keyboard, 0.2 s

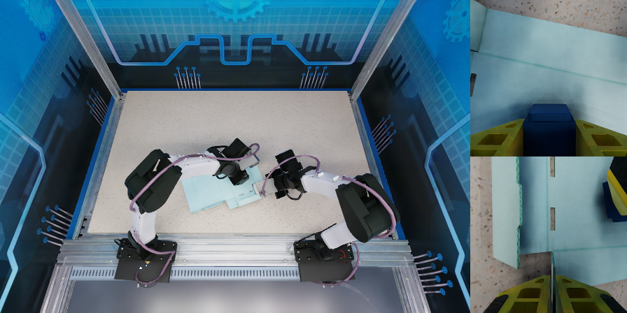R 118 927 390, -50 84 19, -33 -38 86, 3. L 23 924 444, 35 91 23, 54 1 -84, 31. Camera 954, 0 87 49, 100 0 0

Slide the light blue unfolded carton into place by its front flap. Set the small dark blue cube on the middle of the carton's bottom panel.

R> x3 L> d1 x10
